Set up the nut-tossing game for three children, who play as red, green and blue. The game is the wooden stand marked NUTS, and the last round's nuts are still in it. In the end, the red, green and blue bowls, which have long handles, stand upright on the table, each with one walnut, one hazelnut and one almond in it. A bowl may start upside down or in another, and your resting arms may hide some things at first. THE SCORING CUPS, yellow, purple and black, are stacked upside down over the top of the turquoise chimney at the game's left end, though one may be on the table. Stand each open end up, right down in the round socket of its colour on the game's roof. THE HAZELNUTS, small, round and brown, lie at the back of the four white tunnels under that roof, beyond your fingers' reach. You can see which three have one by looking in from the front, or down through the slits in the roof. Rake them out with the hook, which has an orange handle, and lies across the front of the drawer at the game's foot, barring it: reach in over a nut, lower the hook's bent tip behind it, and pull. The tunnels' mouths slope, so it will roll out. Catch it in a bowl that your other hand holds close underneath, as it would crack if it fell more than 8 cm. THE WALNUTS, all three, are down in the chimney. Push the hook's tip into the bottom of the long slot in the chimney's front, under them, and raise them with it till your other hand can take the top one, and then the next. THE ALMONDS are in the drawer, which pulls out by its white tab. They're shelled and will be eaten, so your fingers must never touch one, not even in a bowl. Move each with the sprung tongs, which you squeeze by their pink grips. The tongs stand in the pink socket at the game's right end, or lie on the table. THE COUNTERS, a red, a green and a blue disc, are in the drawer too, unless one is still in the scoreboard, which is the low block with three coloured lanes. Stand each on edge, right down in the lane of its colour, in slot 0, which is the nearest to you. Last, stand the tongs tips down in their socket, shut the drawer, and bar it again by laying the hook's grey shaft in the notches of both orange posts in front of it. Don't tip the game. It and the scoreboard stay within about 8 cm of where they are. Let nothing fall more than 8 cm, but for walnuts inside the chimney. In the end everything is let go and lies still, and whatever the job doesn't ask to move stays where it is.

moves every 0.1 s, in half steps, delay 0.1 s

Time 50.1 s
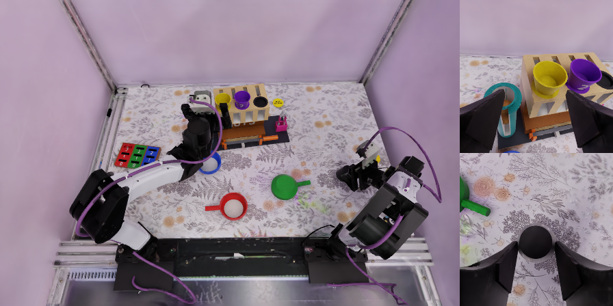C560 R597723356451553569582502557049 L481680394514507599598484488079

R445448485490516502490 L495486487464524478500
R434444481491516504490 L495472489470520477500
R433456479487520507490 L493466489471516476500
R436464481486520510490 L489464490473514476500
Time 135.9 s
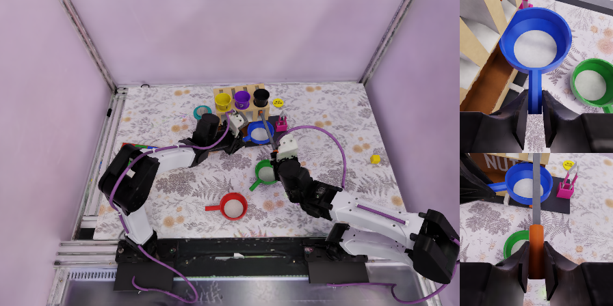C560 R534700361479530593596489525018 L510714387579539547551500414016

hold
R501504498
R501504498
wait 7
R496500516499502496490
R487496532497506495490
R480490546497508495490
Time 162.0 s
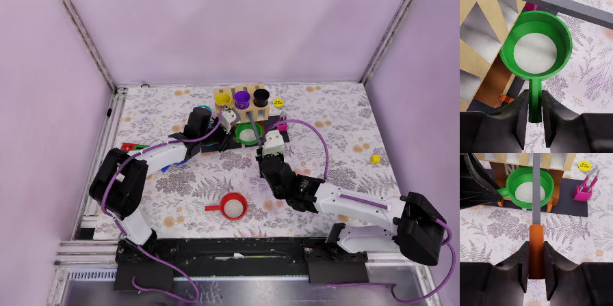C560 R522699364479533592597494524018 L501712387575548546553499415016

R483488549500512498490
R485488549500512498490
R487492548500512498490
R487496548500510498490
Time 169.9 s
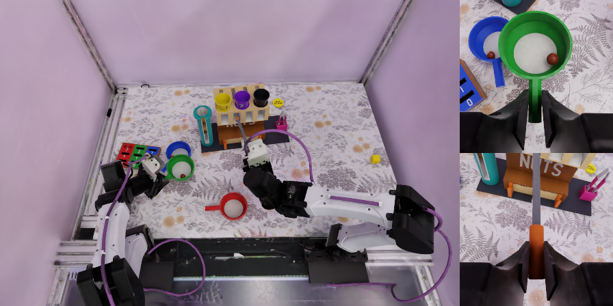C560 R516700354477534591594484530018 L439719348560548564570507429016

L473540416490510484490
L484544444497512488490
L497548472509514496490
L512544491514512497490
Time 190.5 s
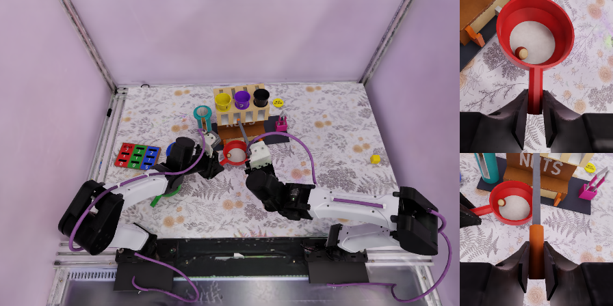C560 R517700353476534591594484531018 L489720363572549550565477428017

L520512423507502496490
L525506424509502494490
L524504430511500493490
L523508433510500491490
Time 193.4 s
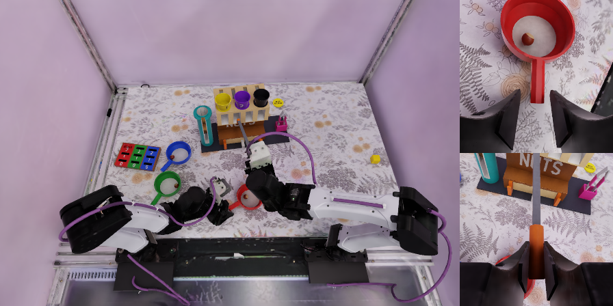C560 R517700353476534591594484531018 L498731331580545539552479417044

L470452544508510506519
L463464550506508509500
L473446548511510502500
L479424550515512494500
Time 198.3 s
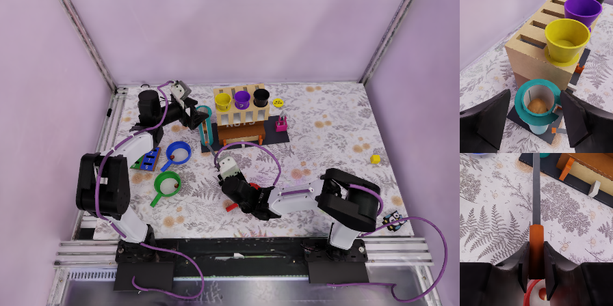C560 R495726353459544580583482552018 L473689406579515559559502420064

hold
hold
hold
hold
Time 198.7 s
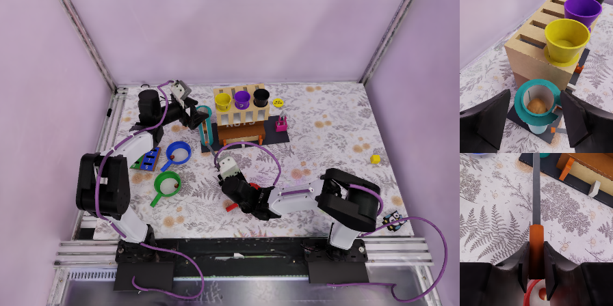C560 R495726353459544580583482552018 L473689405579515559559501420064

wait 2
R501502504
R501502506
R497502511500502500490
R491500515
R491500515
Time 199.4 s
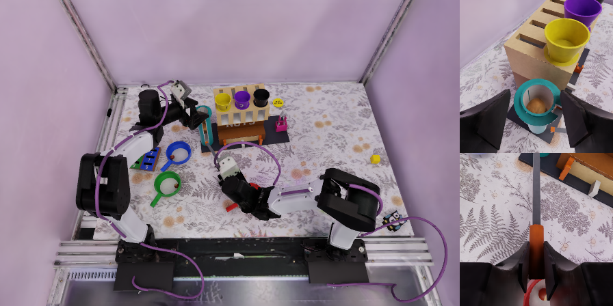C560 R495727354460545580584482552018 L473689405579515559559501420064

R495498512500502500490
R502498508
R504498507500502500490
R508500506
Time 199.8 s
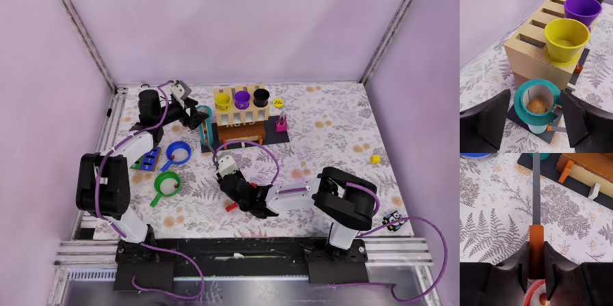C560 R494727355461544580584482551018 L473689405579515559559501420064

R510500508
R508500506500502500490
R507500504
R507500502
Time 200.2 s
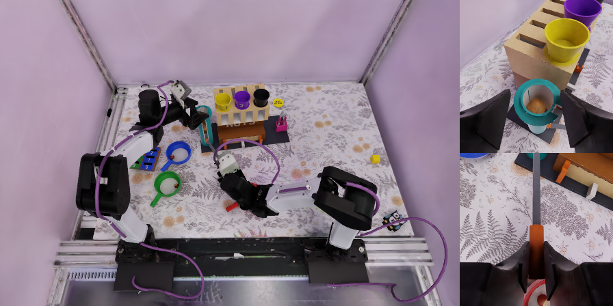C560 R495727356461544581585482550018 L473689405579515559559501420064

R507500502
R506500501
R507500502
R507500502
R506500501
R506500501
R506500501
R506500501
R506500501
R506500501
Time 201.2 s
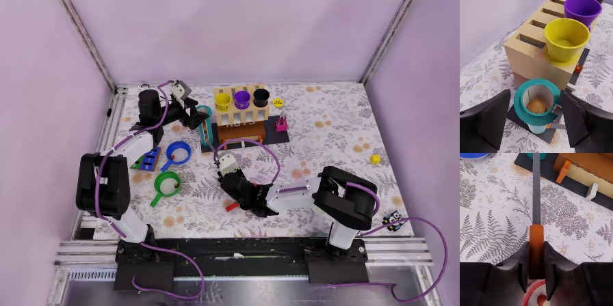C560 R495727356461544581584482551018 L473689405579515559559501420064

R504500499
R504500499
R504500499
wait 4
R501500504
R500498508500504498490
R498500509
R497500511
R495496514502508501490
R496492516503510505490
R492500510504520509490
R487508505505530513490
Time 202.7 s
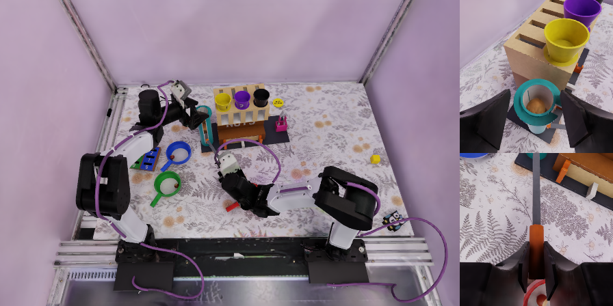C560 R495727356461544581585483551018 L473689405579515559559501419064

R480514501507536511490
R475516500510542506490
R467514500509540504490
R465512498509536502490
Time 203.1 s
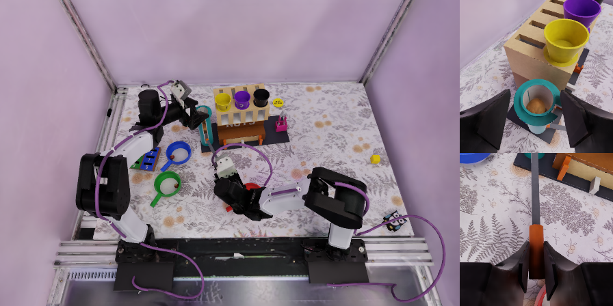C560 R491729355470541586591485539018 L473689405580515559559501419064

R477510499507528502490
R479510499507528502490
R479510497507526502490
R479510497508526500490
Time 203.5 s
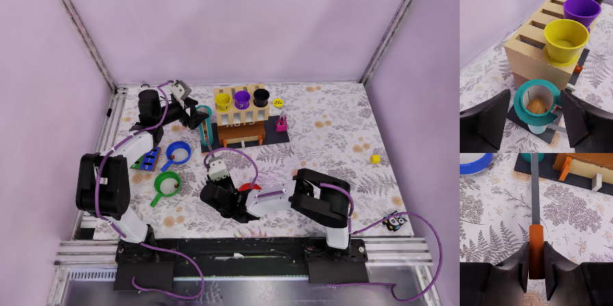C560 R486729355478539589594486530018 L473689405580515559559501419064

R481512498508522498490
R485512498506518499490
R485510499506514499490
R484510500506512499490
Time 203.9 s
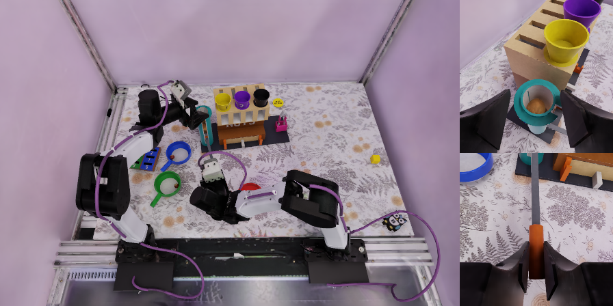C560 R483729355484537591596486523018 L473689405580515559559501419064

R481510498506512499490
R481510498506510499490
R485510498504508499490
R488512495502506500490
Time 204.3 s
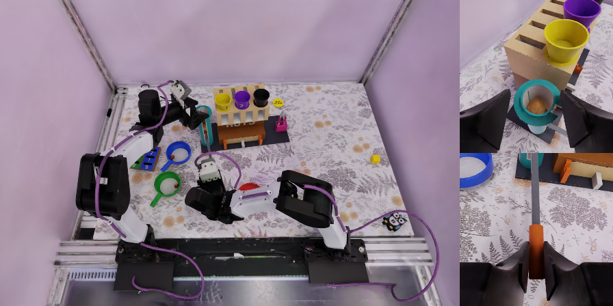C560 R481729356487536592597486519018 L473689405580515559559501419064

R490510494
R490512494
R492512494
R492512494
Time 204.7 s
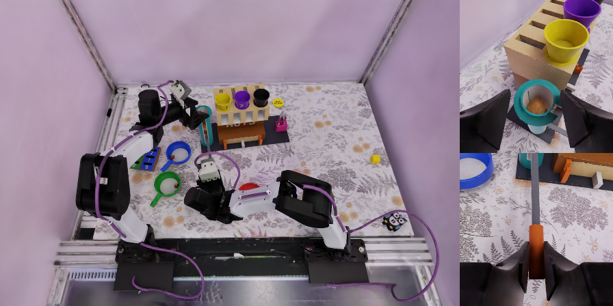C560 R481729356487536592597487519018 L473689405580515559559501419064

R495510495
R497508495
R497504497
hold
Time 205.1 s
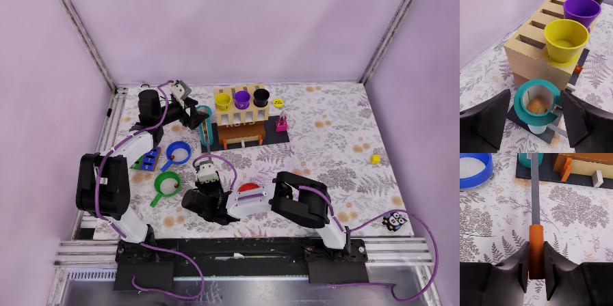C560 R480730356489535593598486517018 L473689405580515559559501419064

hold
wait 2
R495506505
R493508512500502500490
R493508512
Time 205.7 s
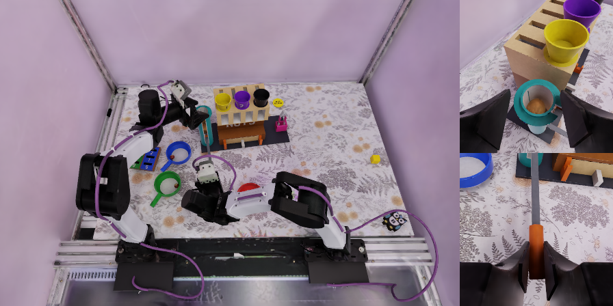C560 R480731356490535593597485516018 L473689405580515559559501419064

R490502517
R490496519501502504490
R489492521501504506490
R487494524499504506490
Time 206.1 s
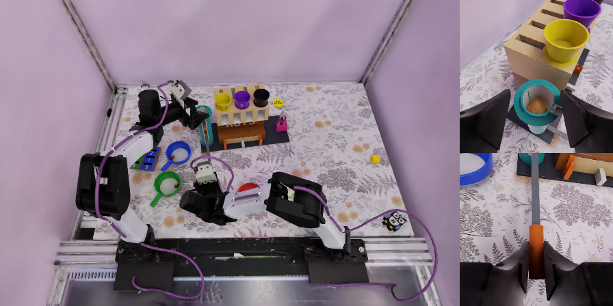C560 R479732356491535593597484516018 L473689405580515559559501419064

R488494526499504506490
R490496525499504506490
R492498518
R495498514
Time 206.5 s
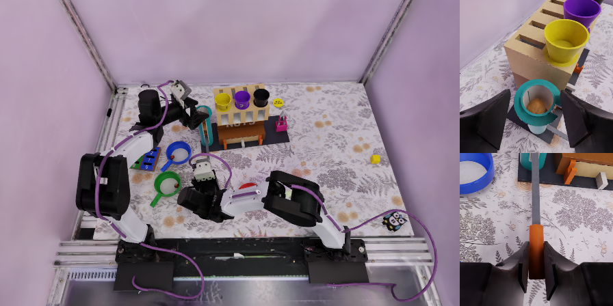C560 R478732359492534594598485514018 L473689405580515559559501419064

R497498511
R497496511
R497496511
R496496509
R498496509
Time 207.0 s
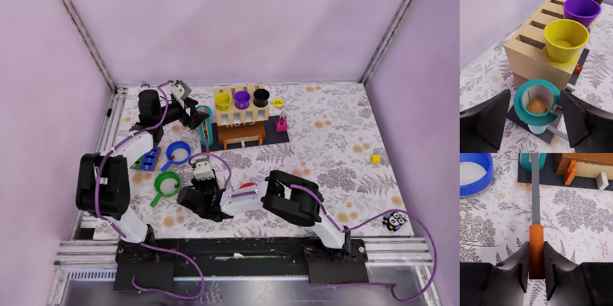C560 R478732360493534594598485513018 L473689405580515559559501419064

R497498505
R496498501
R496498501
R496500501
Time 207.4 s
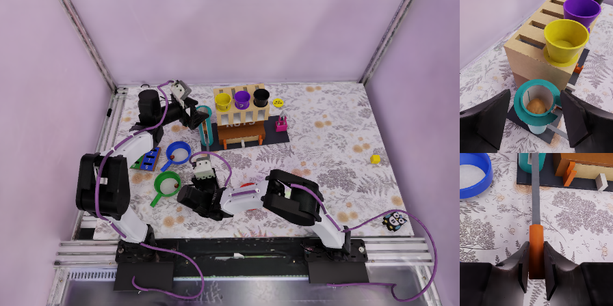C560 R478732360493534594598486513018 L473689405580515559559501419064

hold
hold
hold
hold
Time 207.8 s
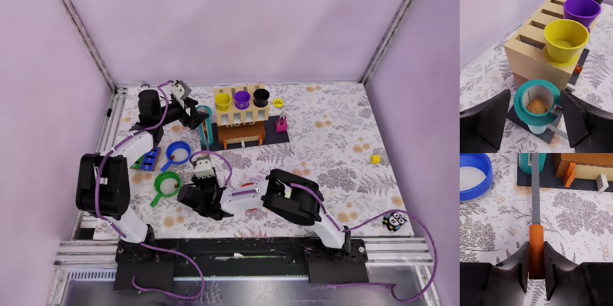C560 R478732360492534594598487513018 L473689405580515559559501419064

hold
R503486497498498499490
R507472496497496495490
R510456498497496495490
R510438500497498497490
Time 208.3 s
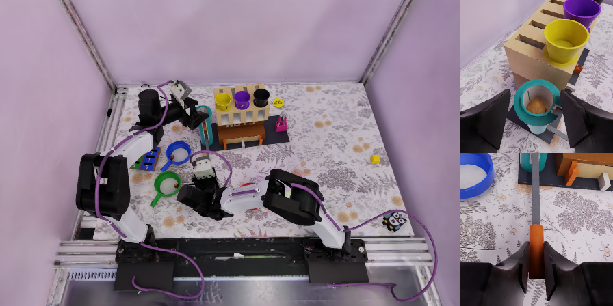C560 R478732360492535593598486514018 L473689405580515559559501419064

R509418502499498502490
R503406503
R505406503501500506490
R507410502
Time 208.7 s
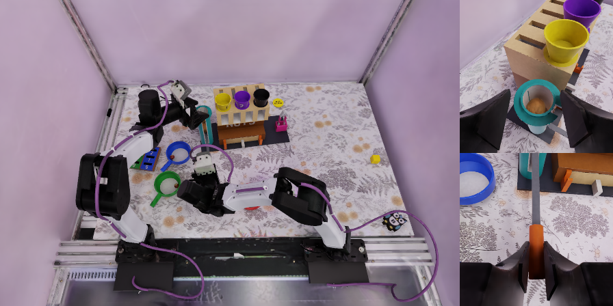C560 R478725360491537593598487515018 L473689405580515559559501419064

R507418502501500504490
R507422502503500503490
R505436503
R504450501
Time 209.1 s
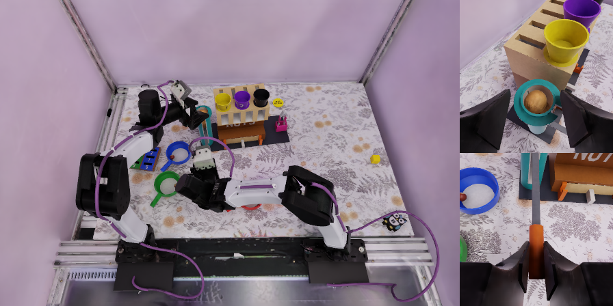C560 R478717361490537593598489515018 L473689405580515559559501419064

R506460501
R506464501
R504464501
R504464501
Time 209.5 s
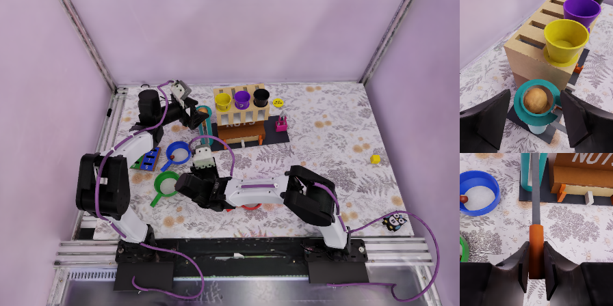C560 R478717361490537593598489515018 L473689405580515559559501419064

R504464501
R502470501
R500482502
R500496502
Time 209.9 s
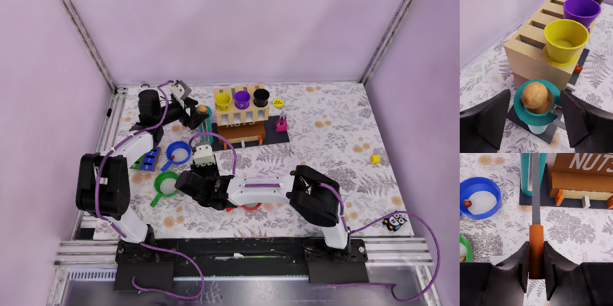C560 R478711361489535593598491515018 L473689405580515559559501419064

R502508501
R504510501
R504510501
R504510501
R504510501
R504510501
R504510501
R502510501
R502508501
R502508501 L505500503
R502508500 L508498508500502500500
R502508500 L508498508
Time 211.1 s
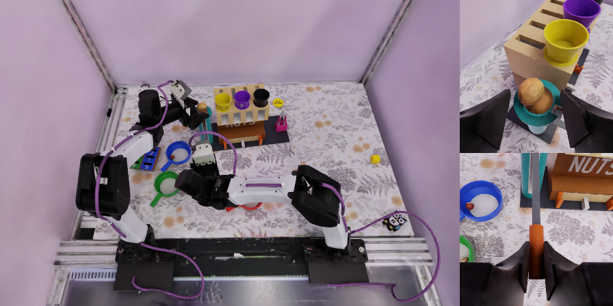C560 R478711361489535593598490515018 L474689405580515558559501419064

R502510500 L507498511
R502508500 L503498512
R502508500 L503498512
R502506500 L503498512
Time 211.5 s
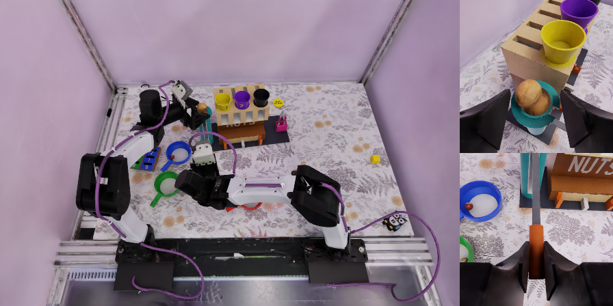C560 R478711361490535593598490515018 L474689405580515558559501419064

R502506500 L503498512
R502504500 L503498512
R502504500 L500498510
L499498506
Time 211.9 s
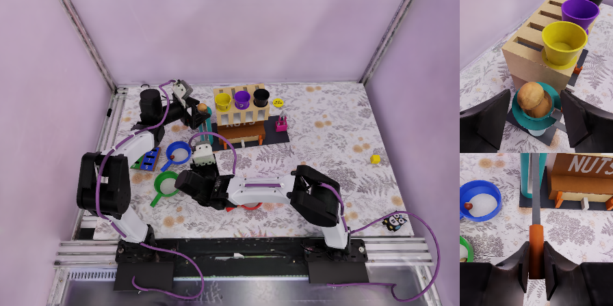C560 R478711361490535593598490514018 L474689406580515558558501419064

hold
hold
hold
hold
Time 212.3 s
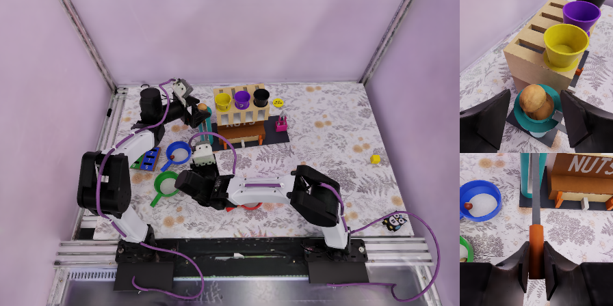C560 R478711361490535593598490514018 L475688406580515558558502419064

hold
hold
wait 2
L500502500498500500460
L500502500500500500460
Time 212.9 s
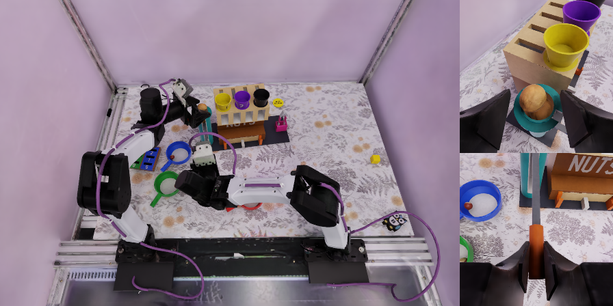C560 R478712361490535593598490514018 L475688406580515558558501419053

L500502500500500500460
L500502500500500500469
L500502498500500500470
L500502498500500500470
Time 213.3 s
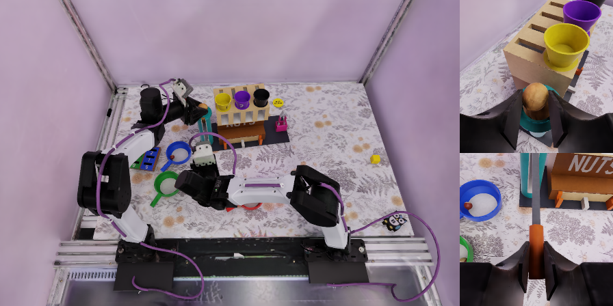C560 R478712361490535593598490515018 L475689406580515558558501419031

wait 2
L501488494496502501490
L502474489490502500490
L495446479496504501490
L490420469504506499490
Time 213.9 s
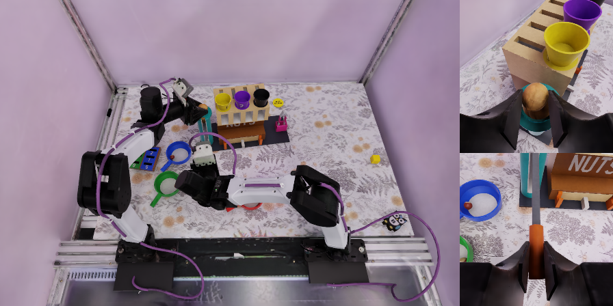C560 R478712361490535593598490515018 L475688406580518557558498419031

L478440446508506500490
L470466429511508502490
L458502422509506504490
L453546417498508509490
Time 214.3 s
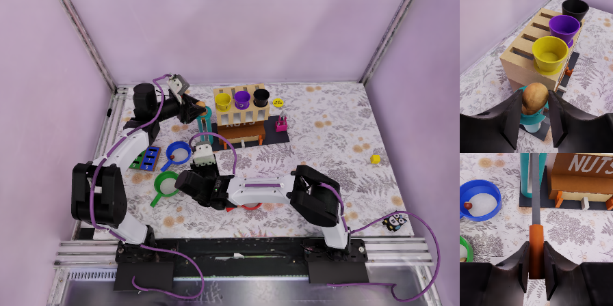C560 R478712361490535593598490515018 L472680399582515556556502417031

L453562419491510515490
L456562420490512517490
L457564418489514521490
L458570413487516524490
